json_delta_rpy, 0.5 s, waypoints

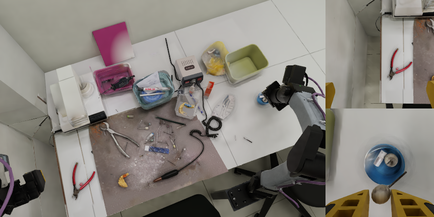R 314 -547 88, 35 -21 -92, -91 -30 -28, 18. L 276 372 317, 50 1 -86, 0 -100 -2, 93. Camera 90 23 959, 36 -14 -92, -36 -93 0

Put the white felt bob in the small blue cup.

{"right": {"position": {"x": 16.9, "y": -8.1, "z": 11.7}, "rotation": {"roll": -0.2, "pitch": -4.8, "yaw": 1.5}, "grip": 0.00}, "left": {"position": {"x": -0.1, "y": -0.1, "z": 0.1}}}
